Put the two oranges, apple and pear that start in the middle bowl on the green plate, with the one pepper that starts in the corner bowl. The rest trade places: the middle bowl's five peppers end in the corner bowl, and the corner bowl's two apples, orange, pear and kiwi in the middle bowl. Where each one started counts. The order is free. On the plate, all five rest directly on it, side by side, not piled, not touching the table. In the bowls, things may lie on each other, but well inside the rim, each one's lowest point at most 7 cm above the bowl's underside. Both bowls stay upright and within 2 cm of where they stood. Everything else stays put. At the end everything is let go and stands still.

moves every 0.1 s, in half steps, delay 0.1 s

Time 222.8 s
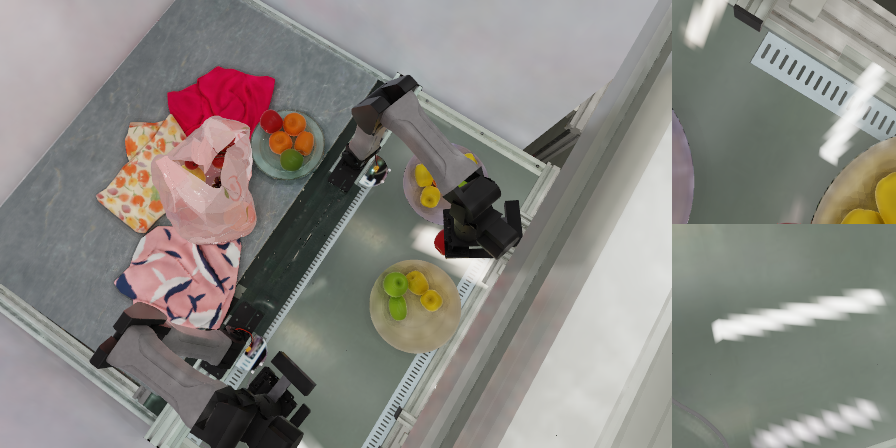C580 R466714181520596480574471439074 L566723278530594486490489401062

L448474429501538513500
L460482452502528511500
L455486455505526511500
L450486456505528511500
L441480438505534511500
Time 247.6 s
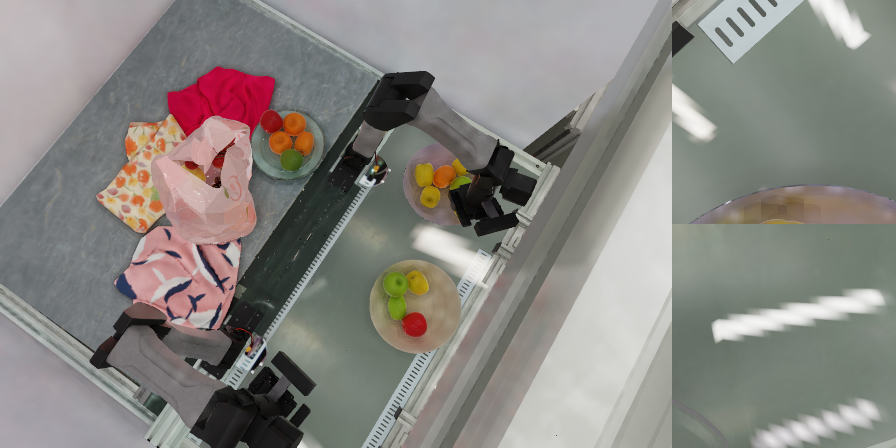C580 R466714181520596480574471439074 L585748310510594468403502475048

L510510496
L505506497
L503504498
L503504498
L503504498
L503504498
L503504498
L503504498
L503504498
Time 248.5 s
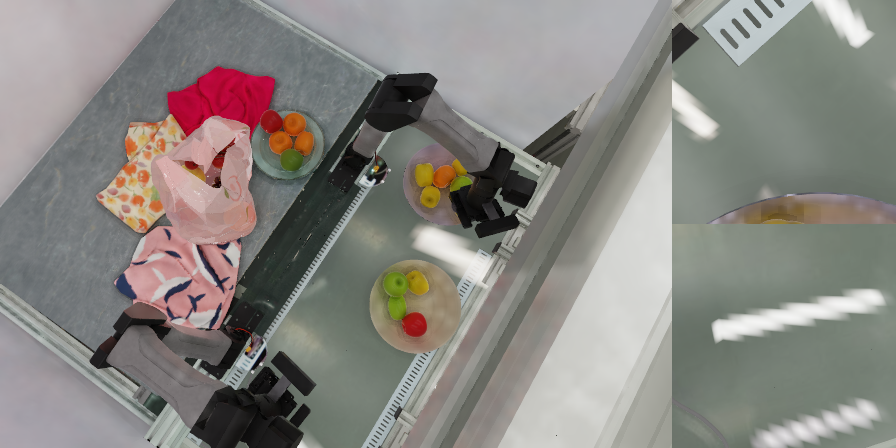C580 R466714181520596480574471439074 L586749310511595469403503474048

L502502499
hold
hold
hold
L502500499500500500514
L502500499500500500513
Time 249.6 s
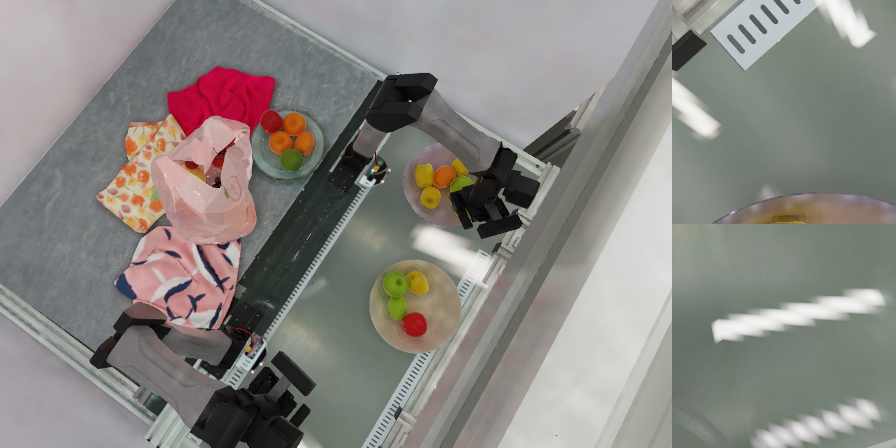C580 R466714181520596480574471439074 L587745309512594469404504474061

L470364564495502492500
L461406588497500492500
L462448593500502493500
L461482584501504497500
L460502563501508502500
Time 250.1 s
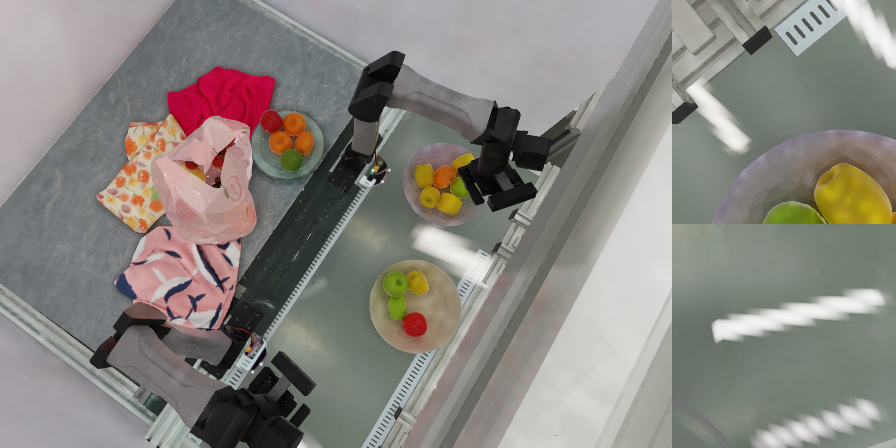C580 R466714181520596480574471439074 L588727321525591468406515469061

L461506551499508503500
L463500538498508501500
L465496534497508499500
L468492528496508498500
L470494524496506498500
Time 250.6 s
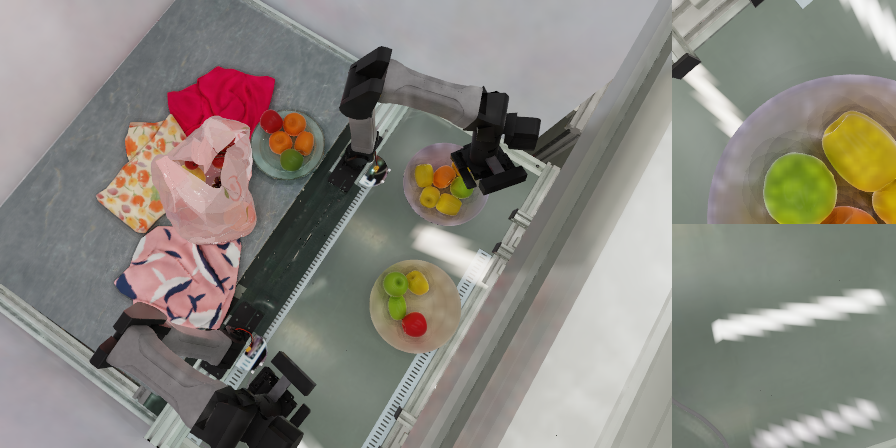C580 R466714181520596480574471439074 L586729331526592470406517469061

L472494520497506499500
L474494519496506498500
L476492515496506498500
L474496512497504502500
L475496506499504506500
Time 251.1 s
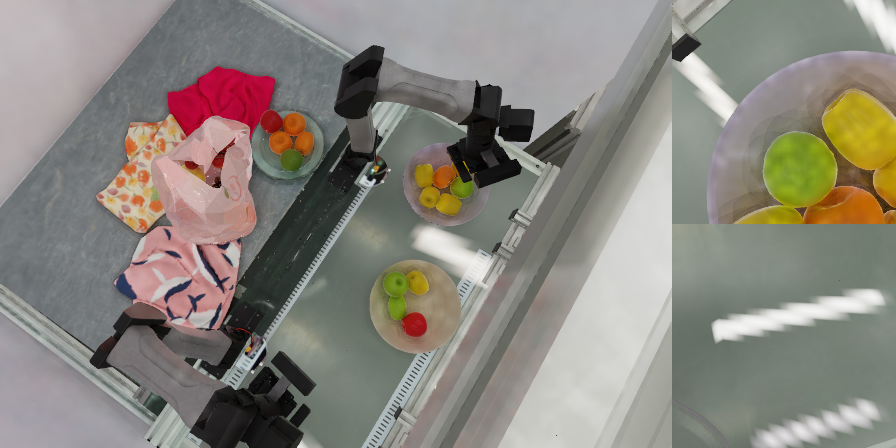C580 R466714181520596480574471439074 L584729334527592470406517469061

L476496503500504507500
L476496503500504507500
L477496505499504506500
L477496505499502506500
L477496505500502507500
L477496505500504507500
L477496505499502506500
L477496505499502506500
L477496505499502506500
L477496505499502506500
L477496505499502506500
L477496505499502506500
L477496505500502507500
L477496505499504506500
L481496503
L485494502
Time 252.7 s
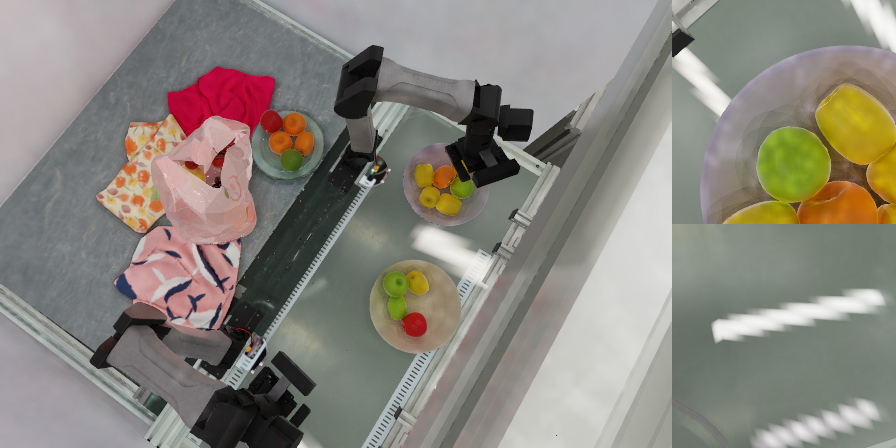C580 R466714181520596480574471439074 L583730335525592471406516470061

L487494501
L487494501
L487494501
L487494501
L487494501
L488494500
L493496500
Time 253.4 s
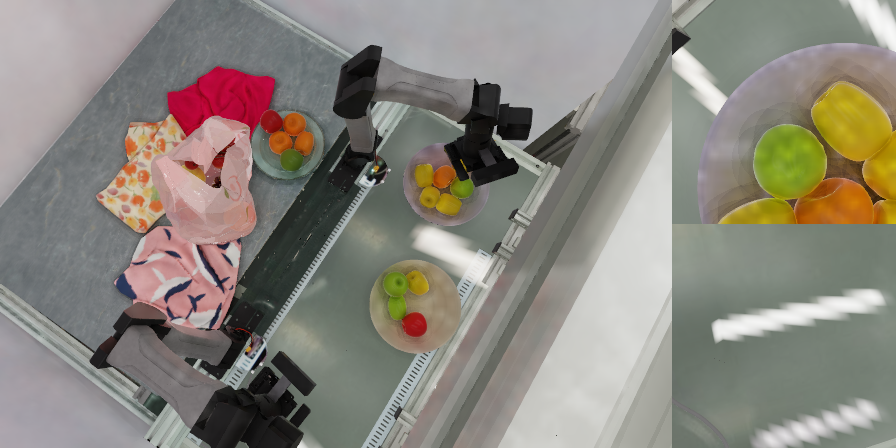C580 R466714181520596480574471439074 L582729335525592470406516471061

L494500499
hold
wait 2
L507512496496502512509
L515522493491506523509
L527536490484506534506
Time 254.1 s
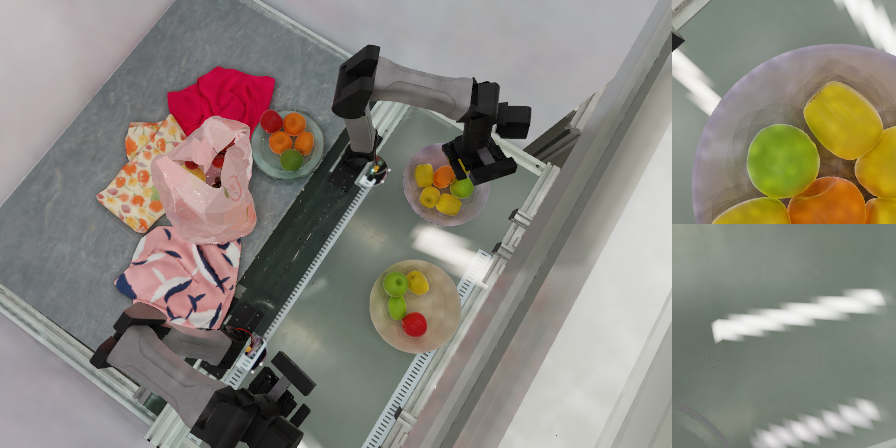C580 R466714181520596480574471439074 L581729335522592469405513471067

L540542484479508534500
L539554473479508527500
L533562462480510520500
L530566457483508513500
L527568457487504506500
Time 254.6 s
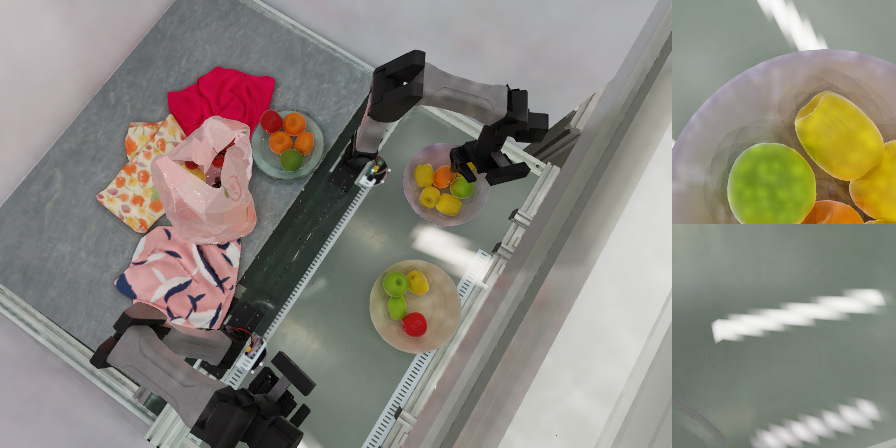C580 R466714181520596480574471439074 L585740333500591459404488474071

L525568458492498498500
L519560462495498496500
L520556468500496496500
L527552476501496494500
L526550481504496495500
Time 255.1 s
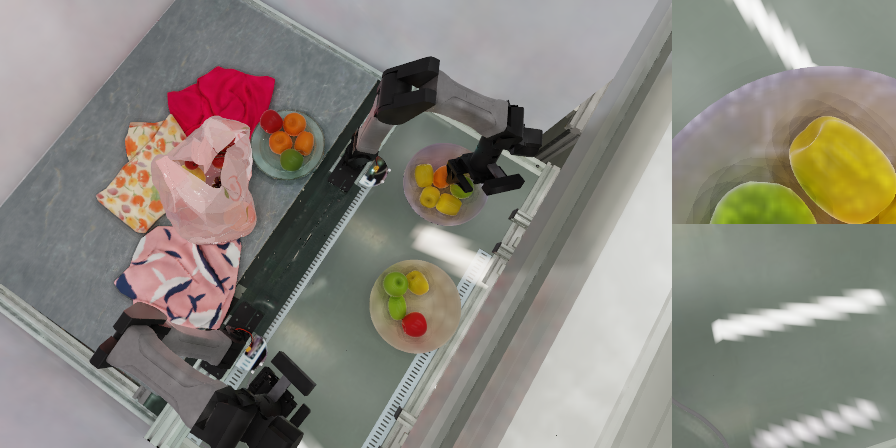C580 R466714181520596480574471439074 L585749328497589455404485476071

L523548483502496496500
L521542484503496498500
L519540485503496498500
L517536487503496498500
L517522489502496496500
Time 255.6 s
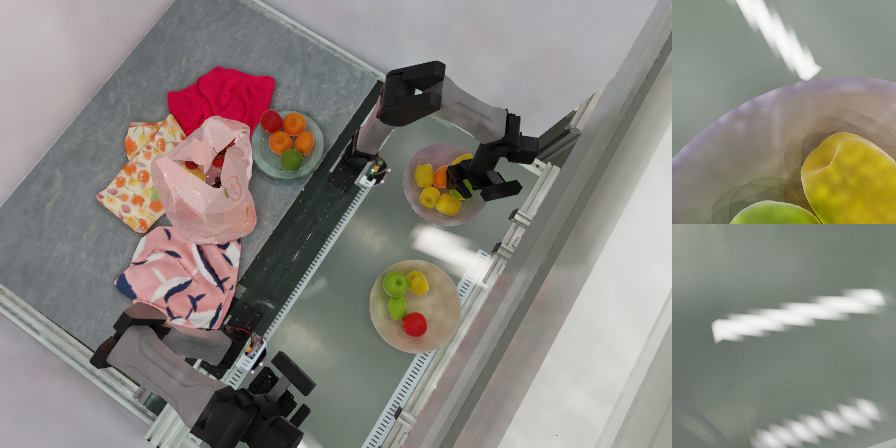C580 R466714181520596480574471439074 L586754325498589455404486475071

L519508493501498494500
L517506494
L517506494
L517506494
L517506494
L517506494
L517506494
L517506494
L514506496
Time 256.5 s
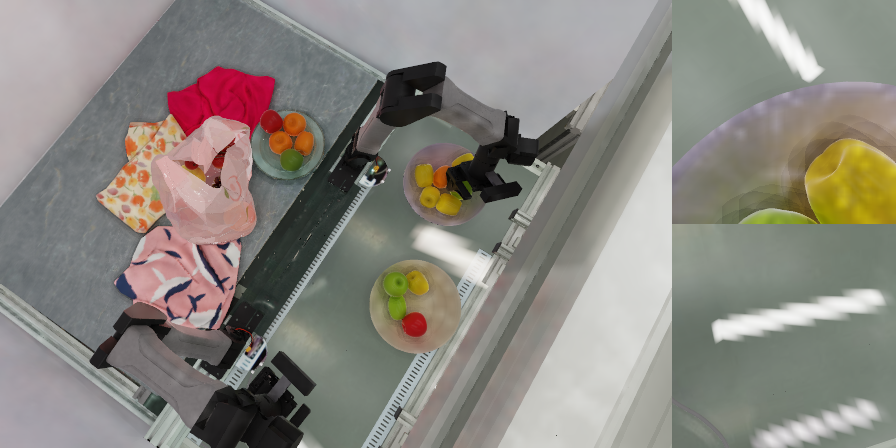C580 R466714181520596480574471439074 L586754325499589455404487475071

L511506498
L511506498
L509506499
L509506499
L509506499
L509506499
L509506499
L509506499
L506506498
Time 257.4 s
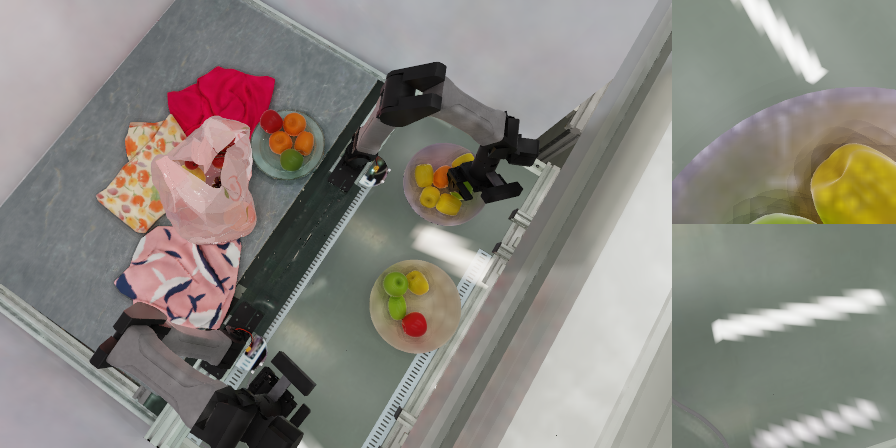C580 R466714181520596480574471439074 L587755324501589455404488475071

L506504501
L504502502
L504502502
L504502502
L504502502
L504502502
L504500502
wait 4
L504500502500498500494
L504500502500500500494
L501498502500500500488
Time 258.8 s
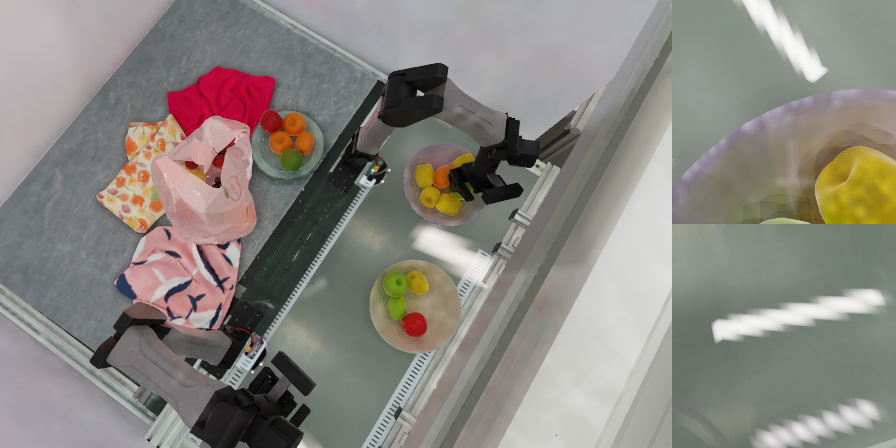C580 R466714181520596480574471439074 L588755324500589455404488474064

L504492502499500498488
L506462513501500494488
L508436523502500492488
L501406528498502494488
L487388527493502497494
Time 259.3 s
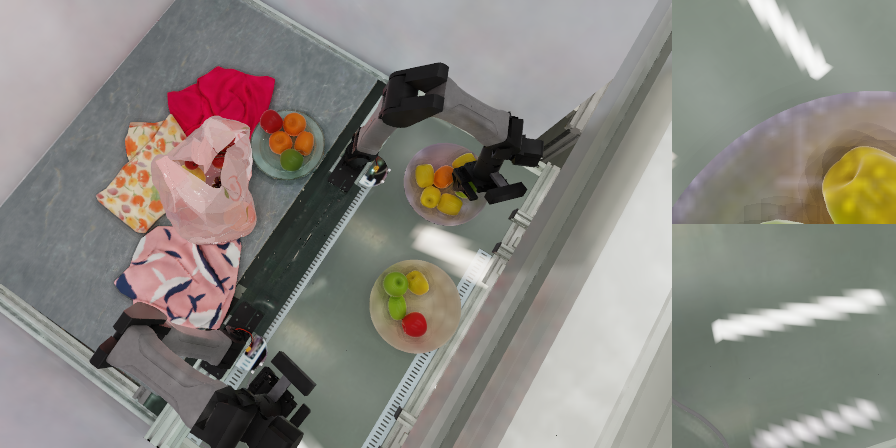C580 R466714181520596480574471439074 L591751325503590457404490474058

L469374508501496502494
L453368485511488507494
L441402452520482516504
L431440432524474523500
L432474441523470525500
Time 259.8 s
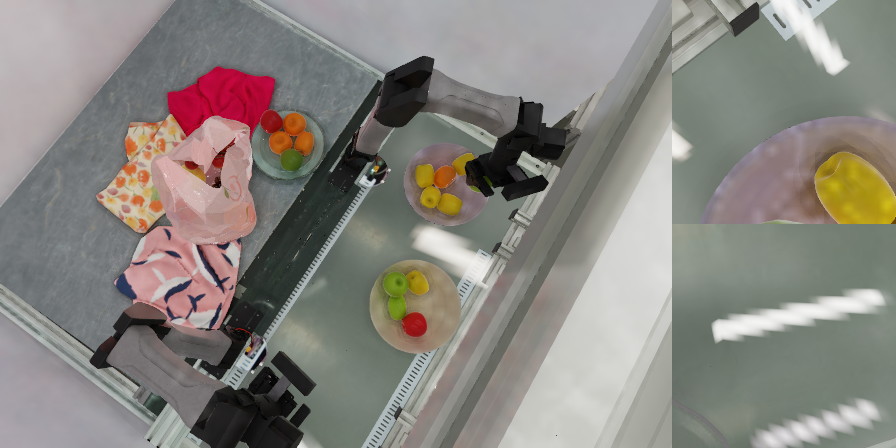C580 R466714181520596480574471439074 L591733321506592461405494470058

L437482450524464523500
L449482449522460517500
L453478440521460510500
L457480451517466508500
L458480453515466505500
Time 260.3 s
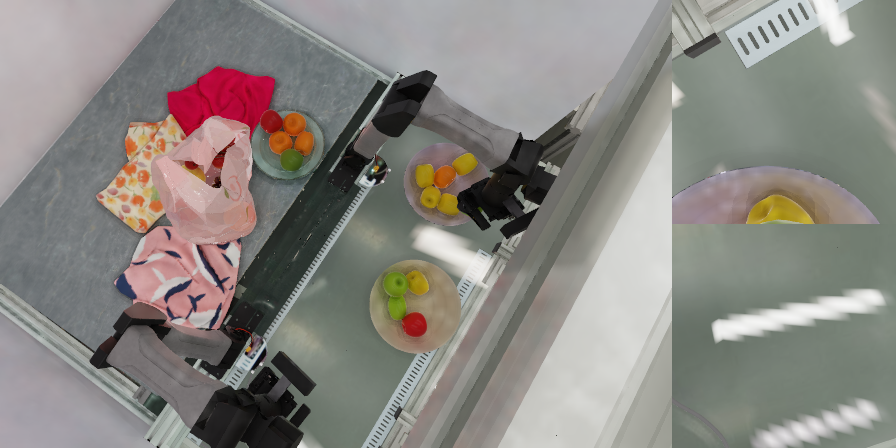C580 R466714181520596480574471439074 L582729303505596474411493454058

L458480453515464505500
L456478442514464503500
L460482456511472502500
L459484457508472502500
L459484457509468499500
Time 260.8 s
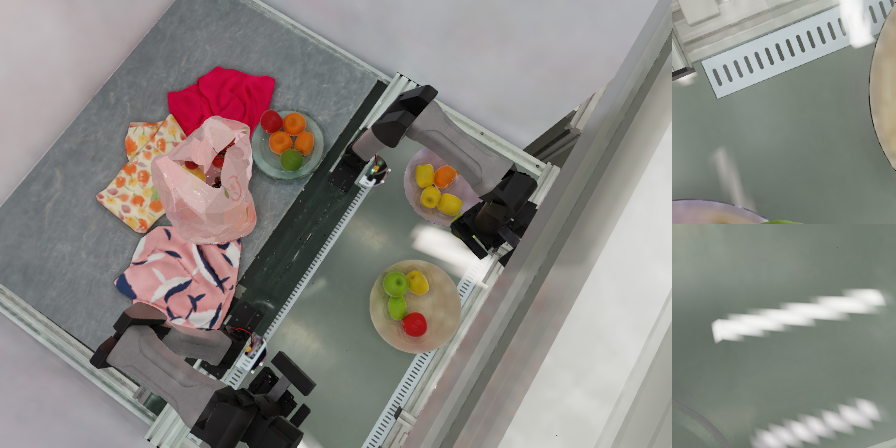C580 R466714181520596480574471439074 L577727291511597480419497441058

L457480444508466497500
L462484458506474498500
L460484459504474500500
L458484460504472500500
L455482448502470496500
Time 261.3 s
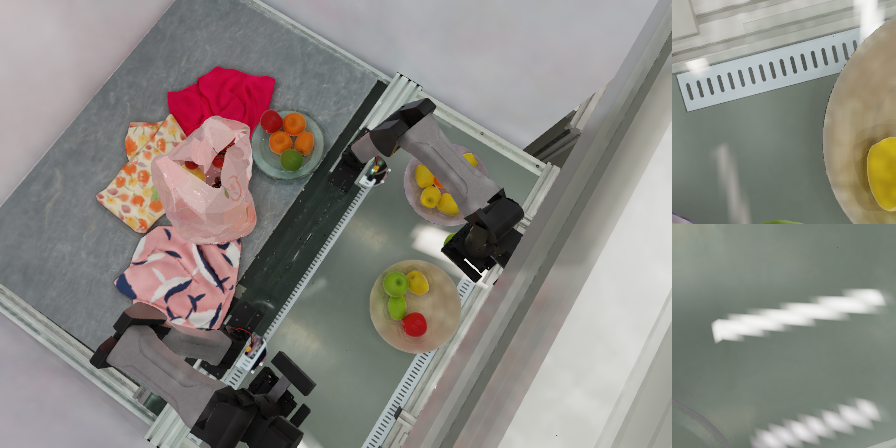C580 R466714181520596480574471439074 L571724279518597483427501432058

L458486460503476498500
L455488462502476499500
L455488462502474499500
L449486454501472497500
L455488467501478497500
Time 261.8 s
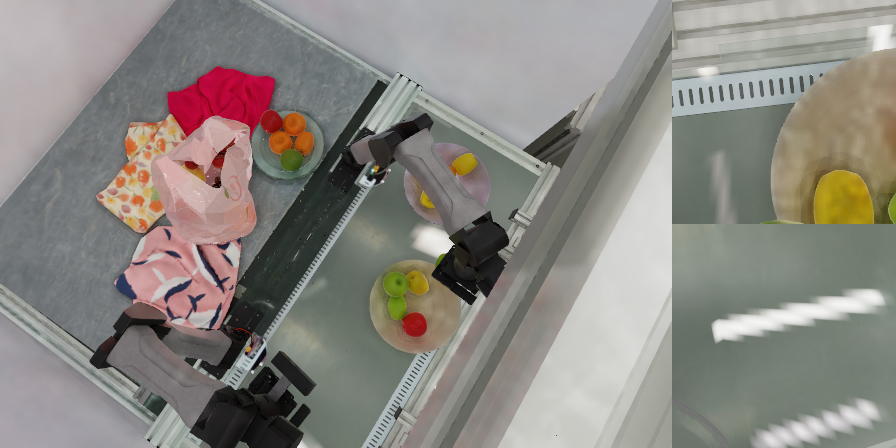C580 R466714181520596480574471439074 L565722266525595484436503423058

L451490467499478498500
L453490471499476498500
L454488465498476497500
L457490470499480498500
L460492482500482500500
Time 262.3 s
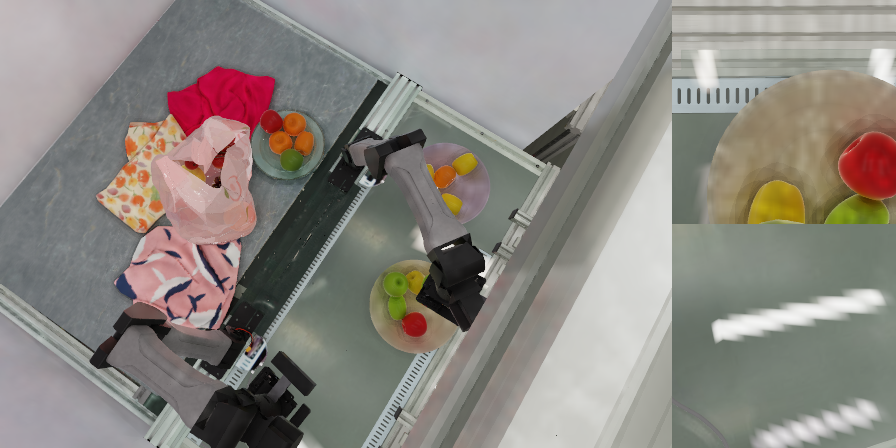C580 R466714181520596480574471439074 L555720254531593482445502417058

L470494493500482500500
L474496500501484502500
L477496501501488502500
L479496501501490502500
L482496502503492501500
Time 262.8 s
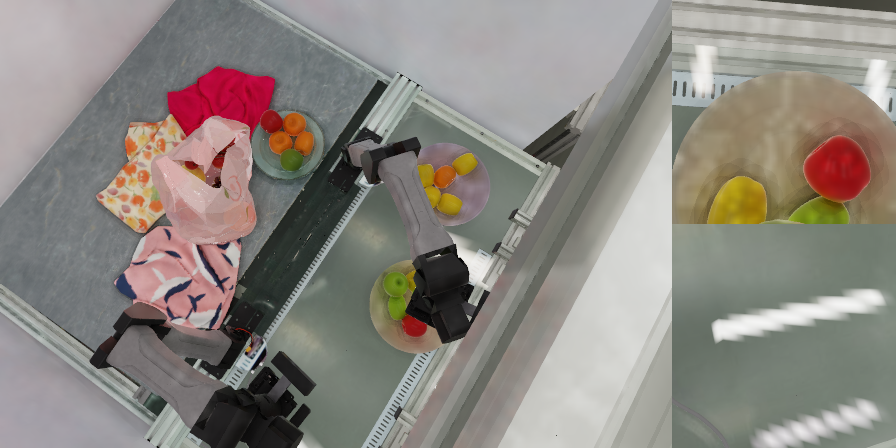C580 R466714181520596480574471439074 L550719249534592481452499412058

L482496502504494502500
L484496505504496502500
L489492512502498503500
L495488518500500504500
L495488518
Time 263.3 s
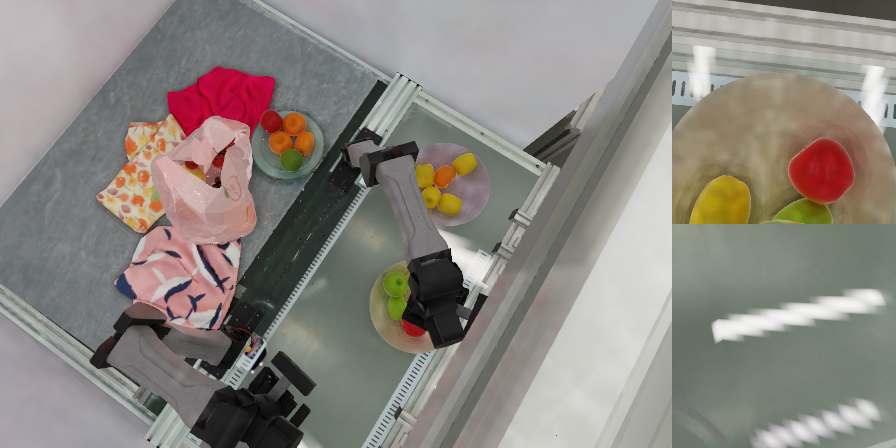C580 R466714181520596480574471439074 L548719246536591480454498411058

L495488518
L495488518
L495488518
L495488518
L495488518
L495490518
L492490517
L491490513
L491488513
L491488513
L493488511
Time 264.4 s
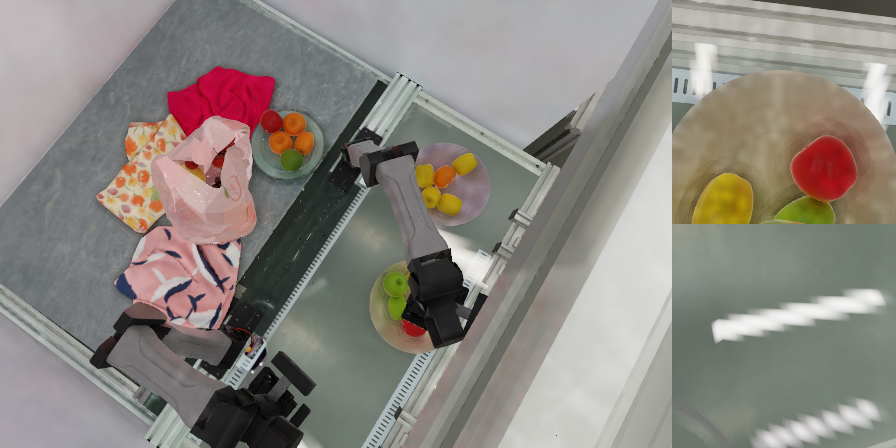C580 R466714181520596480574471439074 L548719247535591480454499411058

L493488511
L493488511
L493488511
L493488511
L493488511
L493488511
L495490510
L495496508
L499504506
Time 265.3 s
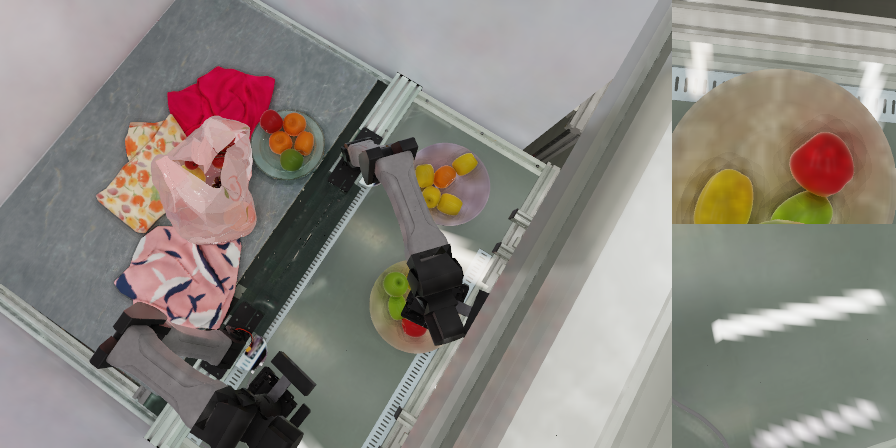C580 R466714181520596480574471439074 L547717248535591479454497411058

L499508503
L499508503
L499508503
L499508503
L501508502
L501508502
L501508502
L501508502
L501508502
L520530494507490503500
L539552487511478507500
L540556484511478507500
L549572473512472511500
L548580472510472512500
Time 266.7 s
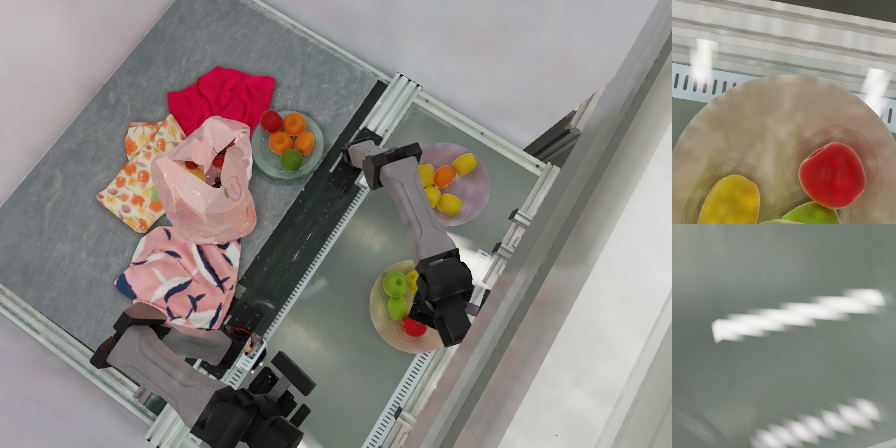C580 R466714181520596480574471439074 L552720247533593484460499408058

L554580466508468512500
L554588473510470512500
L547592477512472511500
L539592483512476511500
L525572487510482508500
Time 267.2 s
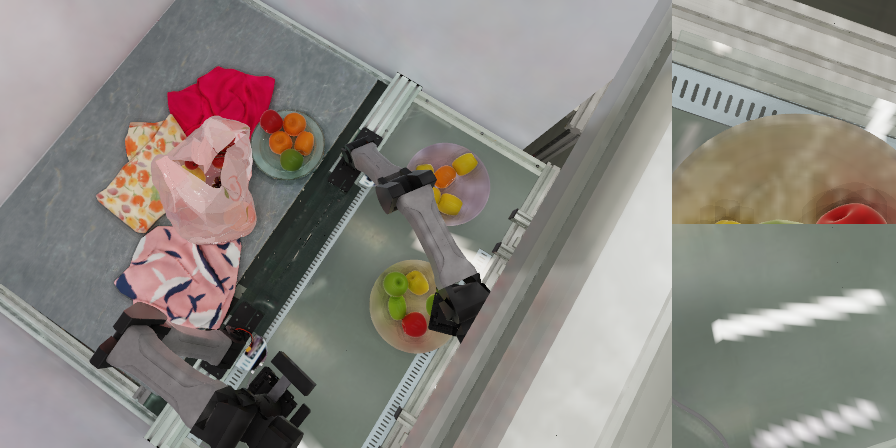C580 R466714181520596480574471439074 L562736244529596497477504403058

L516564485506490506500
L512556485504494502500
L511556484
L513564483501498502500
L516566480
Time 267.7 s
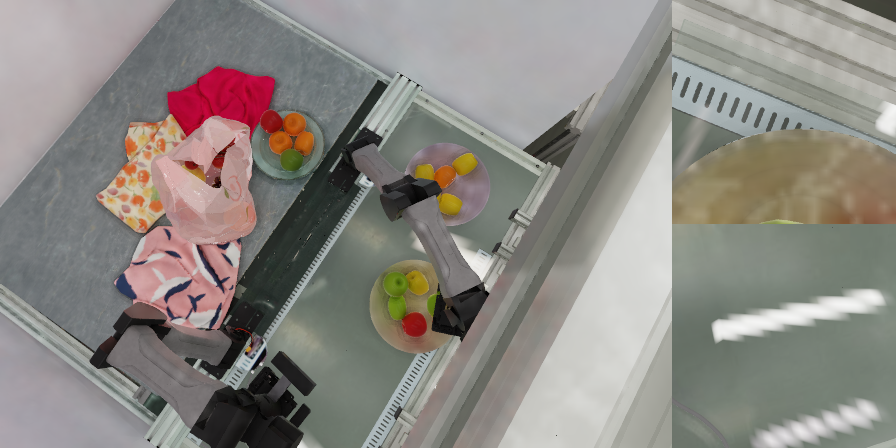C580 R466714181520596480574471439074 L563741244527596501480507402058

L518558477
L519550474497500499500
L520546475493500497500
L521546477492500495500
L516548480495498496500
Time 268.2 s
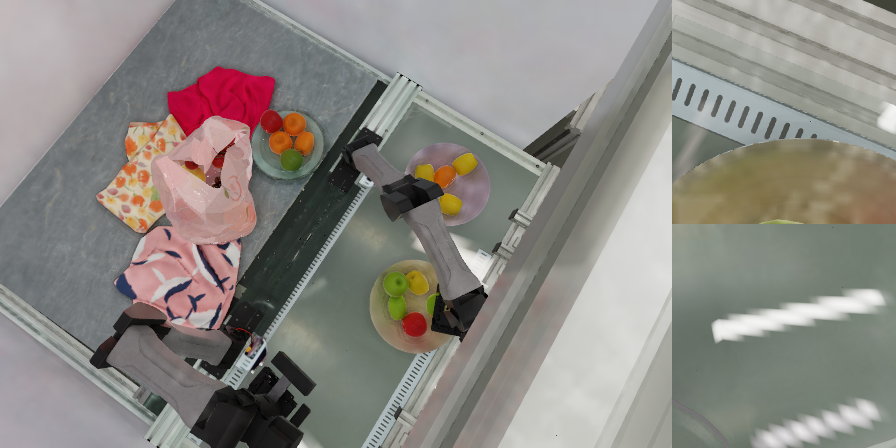C580 R466714181520596480574471439074 L564746244526597502481507402058

L514532481497498495500
L514514474494498494500
L514514477492500495500
L514514477492500495500
L514512477492500495500
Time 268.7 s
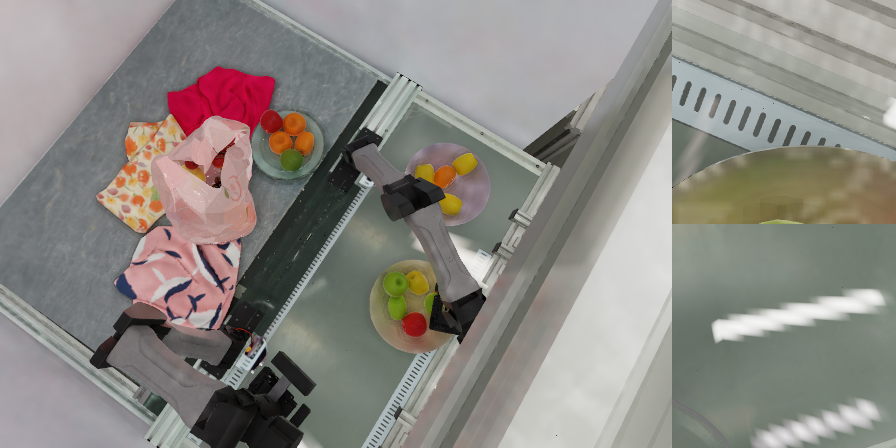C580 R466714181520596480574471439074 L564750245525597504481509402058

L512514478495500496500
L510514479495500496500
L512512481495500496500
L510512479495500496500
L510512479495500496500
L510512479495498496500
L512512481495500496500
L512512481495500496500
L512514481495500496500
L512512481495500496500
L510512479495500496517
L510510479495500496517
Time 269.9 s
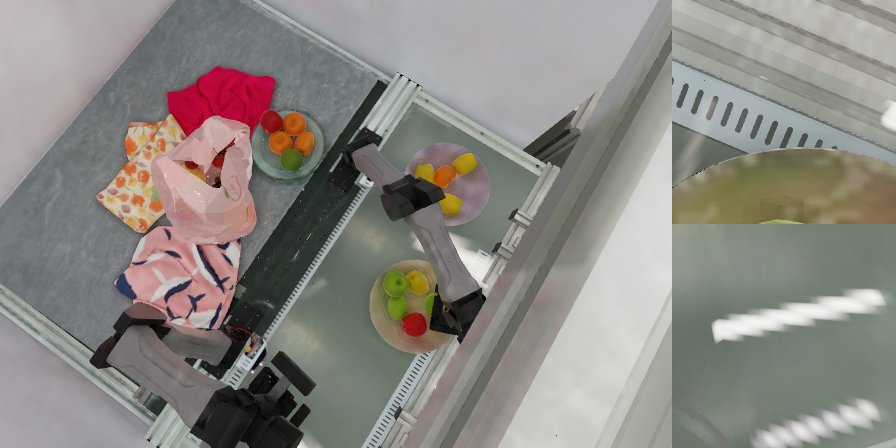C580 R466714181520596480574471439074 L564750244525597503481508402060

L507500481498498497513
L501490483502498496500
L496464486500498496500
L492456495
L481432507496504493500
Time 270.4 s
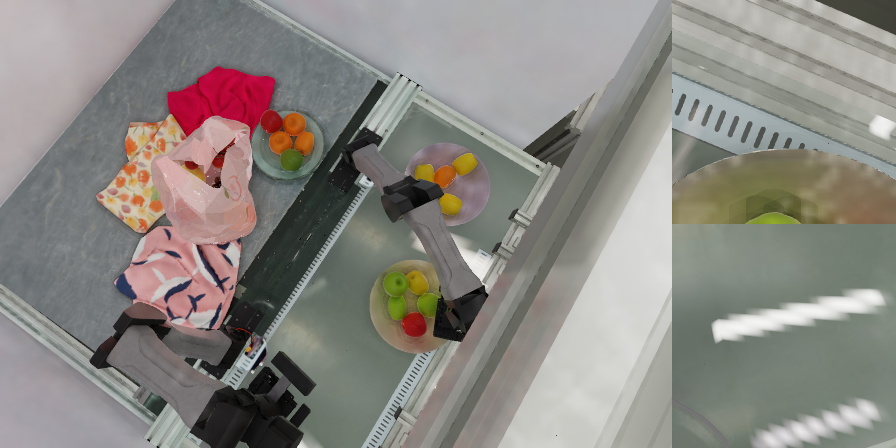C580 R466714181520596480574471439074 L565743242527596499481504402075

L472404508485510488500
L451422527492520491500
L439428534494528494500
L440452533498532497500
L447480532504534500500
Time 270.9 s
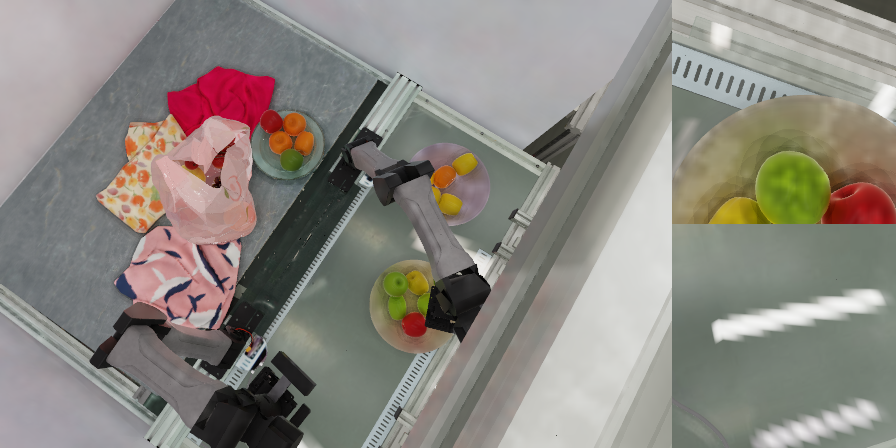C580 R466714181520596480574471439074 L557728248529595494474502403075

L454500529508534502500
L462506526507532500500
L474502514503524501500
L478496507499522498500
L484494501496518498500
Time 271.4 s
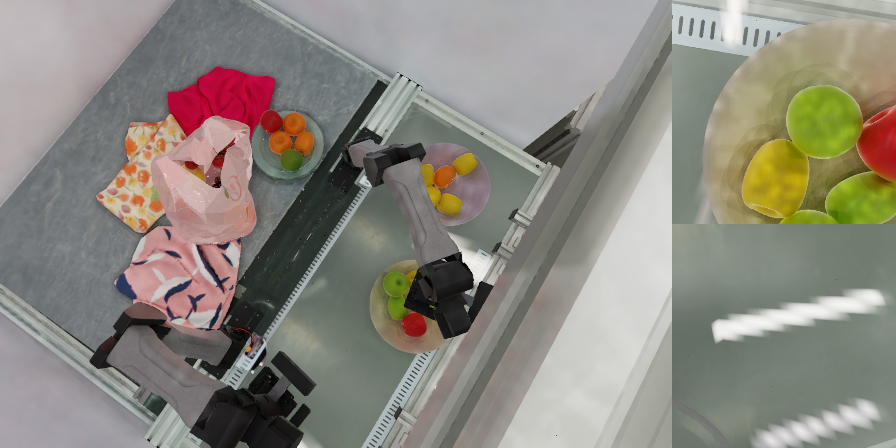C580 R466714181520596480574471439074 L549726258526597497459508409075

L482498505497518499500
L484500501496516498500
L486500497496514498500
L489500493496514498500
L498504489498510497500
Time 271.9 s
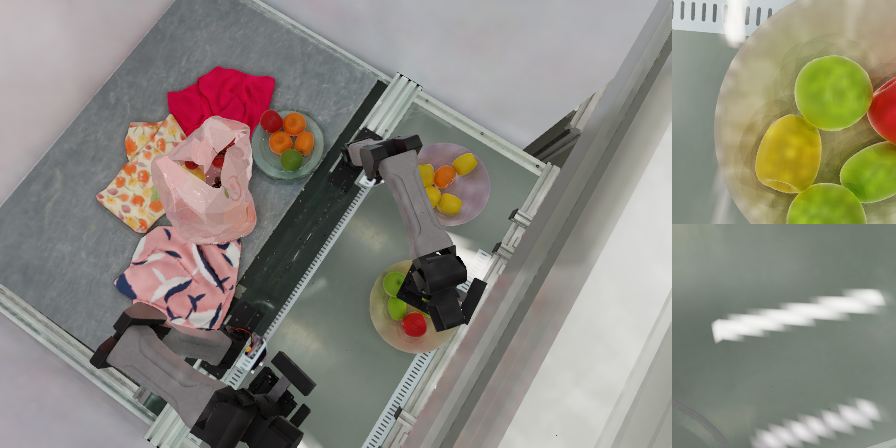C580 R466714181520596480574471439074 L546726262524597498452511413075

L505508490500504496500
L505508490
L505508490
L504508488
L504508488
L504508488
L504508488
L504508488
L504508488
L504508488
L504508491
